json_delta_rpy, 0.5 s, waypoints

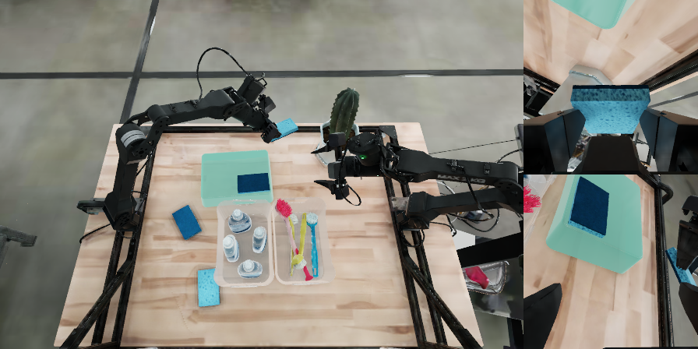R 119 -143 182, 27 77 -58, 82 13 55, 79. L 284 -30 127, 2 -71 -70, 86 37 -35, 53. Camera -255 13 928, 42 1 -91, 0 -100 -1

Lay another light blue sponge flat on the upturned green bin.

{"right": {"position": {"x": 49.5, "y": 54.5, "z": -4.7}, "rotation": {"roll": 17.6, "pitch": -28.9, "yaw": -0.1}, "grip": 1.00}, "left": {"position": {"x": -63.7, "y": 80.0, "z": 50.1}, "rotation": {"roll": -20.7, "pitch": 47.5, "yaw": 11.5}, "grip": 0.54}}
